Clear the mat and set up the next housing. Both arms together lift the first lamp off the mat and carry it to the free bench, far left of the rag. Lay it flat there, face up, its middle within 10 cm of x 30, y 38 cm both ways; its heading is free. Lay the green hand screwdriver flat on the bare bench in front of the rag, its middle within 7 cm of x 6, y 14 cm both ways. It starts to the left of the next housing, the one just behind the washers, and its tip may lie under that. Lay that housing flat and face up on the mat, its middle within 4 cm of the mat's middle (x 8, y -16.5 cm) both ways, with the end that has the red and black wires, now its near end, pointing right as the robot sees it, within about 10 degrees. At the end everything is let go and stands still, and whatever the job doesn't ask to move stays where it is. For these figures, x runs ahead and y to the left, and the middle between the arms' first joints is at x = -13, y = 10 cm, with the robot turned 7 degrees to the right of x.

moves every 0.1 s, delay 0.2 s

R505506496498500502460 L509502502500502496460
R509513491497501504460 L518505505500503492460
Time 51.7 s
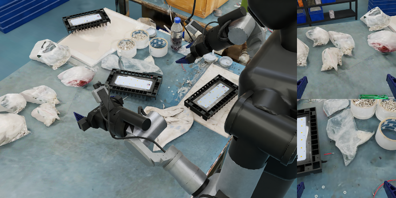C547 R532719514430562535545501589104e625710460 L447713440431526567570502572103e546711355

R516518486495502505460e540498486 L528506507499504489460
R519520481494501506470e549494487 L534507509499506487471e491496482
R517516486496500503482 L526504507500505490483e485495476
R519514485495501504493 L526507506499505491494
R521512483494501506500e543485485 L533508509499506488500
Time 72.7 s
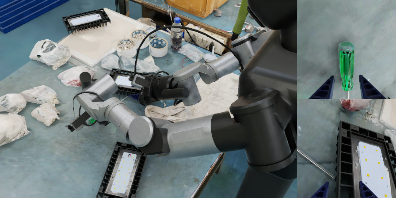C547 R481746488425550543522457588041e588693483 L450754461484590541436459565034e503678383

R500503502500501499460 L500501502500500500466
R500501500500501499460 L501501500500499500466
R501502498500500499472 L500500500500500500479
R502502499500500499476 L500500500500501500484
R502501500500500499476 L499499500500500500484
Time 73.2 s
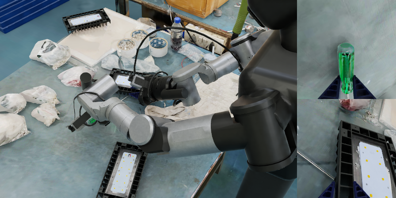C547 R480747489425550544522457587025e588692484 L451754461484590541436459565017e504678384

R502502500499500500476 L500499500500500500484
R502502500
R501502499
R501502499
R501502499
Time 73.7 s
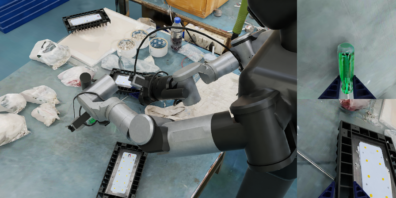C547 R481746489425550543522457588025e588692484 L450754461484590541436459565017e504678384

R501502499
R501502499
R501502500
R501502500
R502497499
R504493499
R507484499
R507476500499500501490
R512471501499499502490
R520471502499498502490
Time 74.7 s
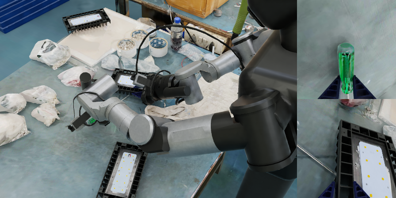C547 R484744489427552543522458588025e592692487 L450754461484590541436459565017e504678384

R528479505499497502490
R530484505499496502490
R523490504499497502490
R523491501500495502490
R528491501500493502490
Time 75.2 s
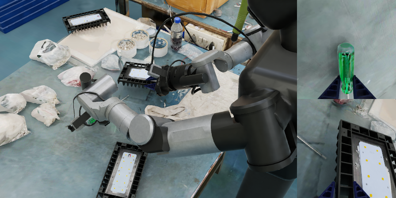C547 R499737491425553539519460590025e604690497 L450754461484590541436459565017e503678384

R525493502500494501490
R524494497500492502490 L501495499
R527493494500488502490e541486514 L503490498
R525495496501490501490 L502490499
R523492495500489502490 L507484497
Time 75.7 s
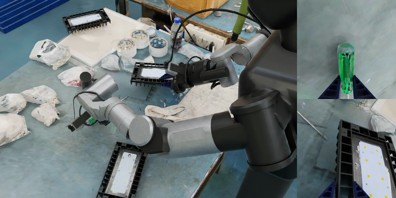C547 R514737491420553528506461592025e620684504 L451752460484590541435459565017e503678382

R526491492500485503490 L511476493499499500490
R519494496501490502490 L508482496
R514495495501491501490 L514485493500500499490
R514492492501488502490 L522485485499499497490
R517494493501488501490 L524482484499499498490
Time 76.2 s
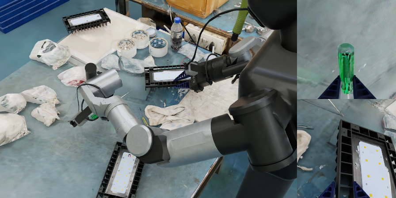C547 R525737489416553512489461592025e637674509 L456744457485591539434461564017e502680374

R517495493500488501490 L527484485498499498490
R516493492500488502490 L528487483498498497490
R515493494501489502490 L527489483498498497490
R514493494501488502490 L528492482498498497490
R515494494501488502490 L530494481498498497490
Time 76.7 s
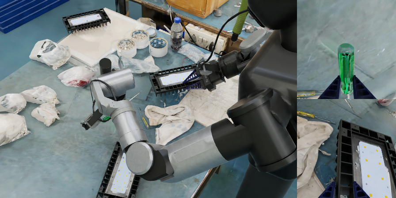C547 R536737485415552495471461588025e646663511 L469737448488593535429467562017e502683363

R515496497501489501490 L529495481498498497490
R515496497501488501490 L529495482498497497490
R516495497502488501490 L530496481498497496490
R516496498502489501490 L530497481498498496490
R517496498501489502490 L529498481498498496490
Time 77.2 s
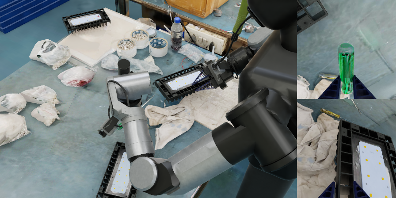C547 R545736482418552477453461579025e654656510 L484735438492595530424475560017e504685355

R518496499501488502490 L530499481498497496490e500496481
R518497500501489501490 L528500481497497497490e497492480
R519497500501489501490 L529501480497498497490
R521497500501489502490 L532502480497498496490
R521497500501489502490 L530502480497498496490
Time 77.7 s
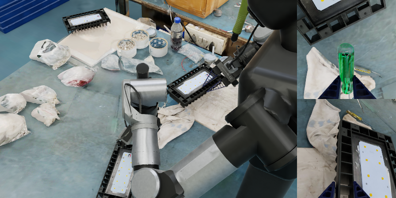C547 R557736480424552460438460567025e661653506 L498734427496597525419483556017e505685346

R522497502500490501490e505492498 L529502481498498497490e497489481
R525497503500490501490e504490499 L529504480498497497490e496485479
R525499503501491501490 L530505480497498496490
R525500503501491502490 L531507481498498496490
R526501504501492502490 L530509480498498496490
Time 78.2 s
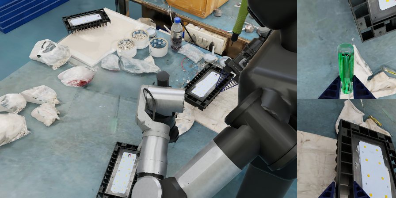C547 R570737480432552447427459554025e665651504 L513736417502598521415491551017e507683337

R525501504500493501490 L529510480497498496490e502492484
R521504503500494501490 L527514482497498497490e501491485
R516506502500495502490 L526518482498499498490
R513507501500496502490 L526518484498499497490
R507503499 L517511490
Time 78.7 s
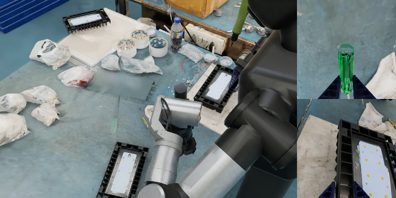C547 R583740482439551440421458545025e667650502 L526742408505598517412497548017e510682331

R502502500 L511511495
R501503499 L509514496e505500493
R501503498 L510515494500500498490e505500493
R499502498 L507513495
R498500499 L504509497
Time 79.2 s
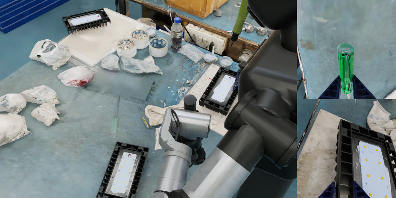C547 R587744482440551439420458543025e667653501 L532749404508598516412499547017e513684327

R498499499 L504507499
R498499499 L502507499
R498500499 L503507499
R499501499 L502507499
L503506500
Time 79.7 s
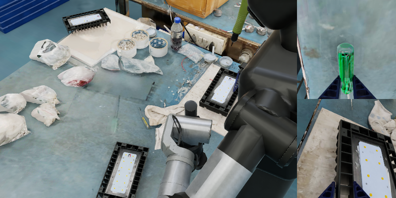C547 R587744482439551439421457543025e667655501 L533752403508598516412499547017e515684325

L502506499
L502506500
R499501499500499500516 L502504500500500500522
R500501499500499500516 L502502500499500500522
R500501499500500500513 L501501499499500499517
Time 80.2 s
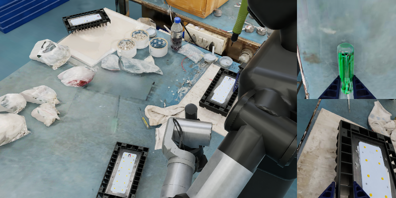C547 R587744482440550438420457543026e667655500 L534755402508598516412499547020e516685324

hold
hold
hold
hold
hold
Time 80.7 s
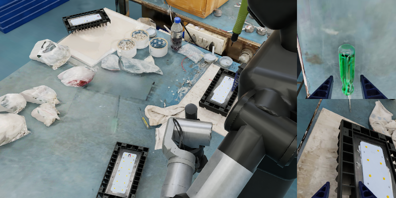C547 R587745482440550438420457543039e668654501 L534755402508599515412500547037e516684325

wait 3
R502494499 L500496500
R504490498 L499491499
R507481496 L496481500
R510473494 L493474501
R510475494 L491476504
R508481494 L491481504
R504490497 L495490503
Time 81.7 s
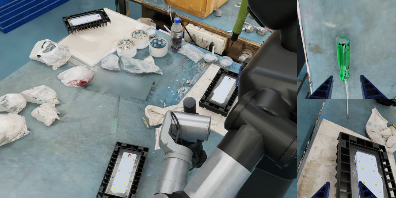C547 R590735480439550438421457543039e669645501 L532746402509598515412501547037e513682325

R502497499 L498497501
hold
hold
hold
hold
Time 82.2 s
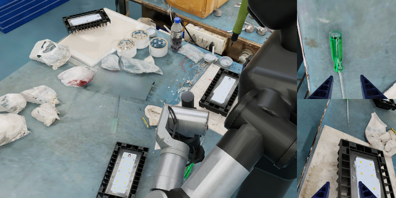C547 R591732479439550438421457543039e669640501 L531744403508598515412500547037e511681326

hold
hold
hold
hold
hold
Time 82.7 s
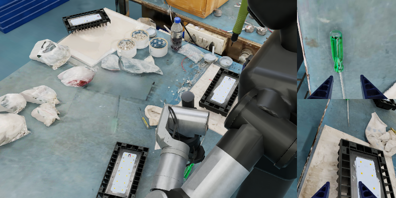C547 R591732479440550438420457543039e669640501 L531744403508599515412500547037e511681326

hold
hold
hold
hold
hold
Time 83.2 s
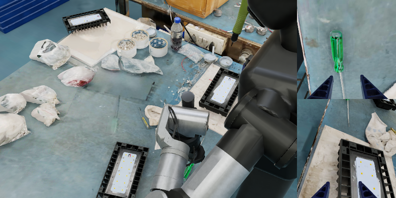C547 R591732479440550438420457543039e669640501 L531744403508599515412500547037e511681326

done
